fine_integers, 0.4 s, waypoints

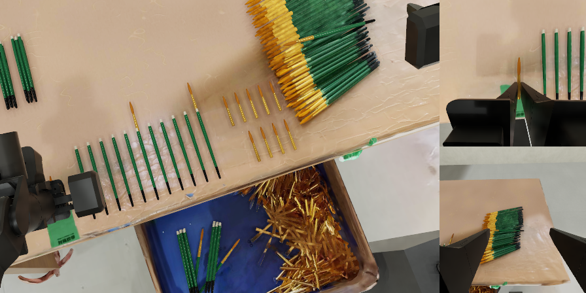R 352 -308 280, 77 1 -64, 0 -100 -2, 86. L 323 280 44, 26 -2 -96, -8 -100 0, 2. Camera 138 58 805, 23 -8 -97, -32 -95 0
35214,-30779,28023,-28318,135,-13293,8585,32289,27973,4442,31041,-1183,4169,249

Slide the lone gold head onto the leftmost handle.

35221,-30795,28047,-28306,135,-13304,8600,40247,24394,4326,31139,-352,4158,0
